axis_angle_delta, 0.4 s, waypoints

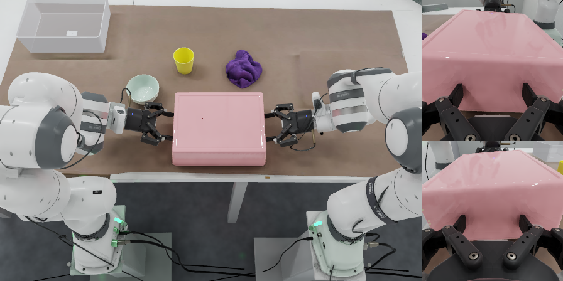R 304 -155 63, 0 94 -34, 100 0 0, 88. L 303 155 64, 1 -94 -35, -100 0 -1, 88. Camera -276 30 1121, 45 0 -89, 1 -100 1

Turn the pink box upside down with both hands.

right position: -0.7 0.5 -1.3; rotation: 0.00 -0.30 0.96 0.9
left position: -0.8 -0.5 -1.0; rotation: -0.48 0.03 -0.88 1.1
